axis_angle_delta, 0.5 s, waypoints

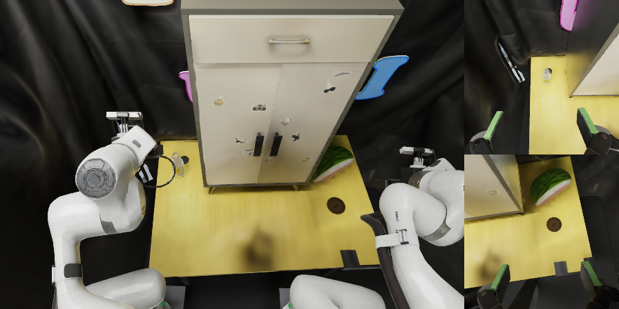R 344 -524 622, 49 -1 -87, -3 -100 0, 91. L 376 275 750, 69 10 -72, 11 -99 -3, 91. Camera -88 11 1443, 54 -1 -84, 2 -100 3

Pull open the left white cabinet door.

left position: 6.2 -23.7 1.1; rotation: 0.17 -0.99 -0.02 8.8
